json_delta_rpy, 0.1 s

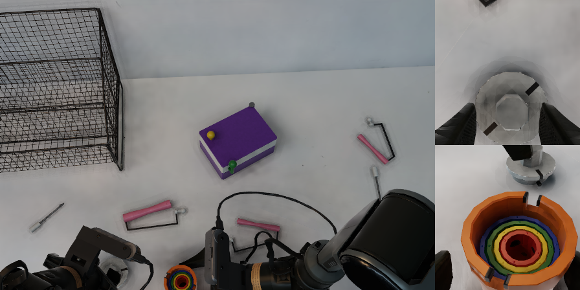R 153 41 28, 5 87 -49, 100 -7 -3, 75. L 185 180 45, 33 -19 -92, -50 -87 0, 40. Camera 10 -6 783, 49 -3 -87, -6 -100 0

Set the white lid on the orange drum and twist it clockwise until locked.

{"right": {"position": {"x": -0.4, "y": -0.3, "z": -0.2}, "grip": 0.35}, "left": {"position": {"x": 0.3, "y": -0.8, "z": -1.5}}}
